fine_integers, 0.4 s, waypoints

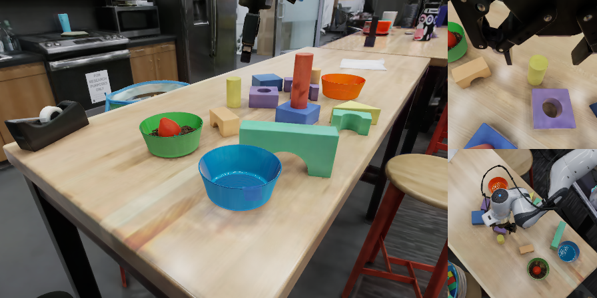R 649 -88 124, 11 9 -99, 66 -75 0, 88. Camera 152 423 262, 66 -58 -48, -66 -75 -1
64889,-8765,12438,-28867,-10919,-2065,8829

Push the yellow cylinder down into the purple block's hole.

67310,-7148,11809,-29347,-11143,2,8860
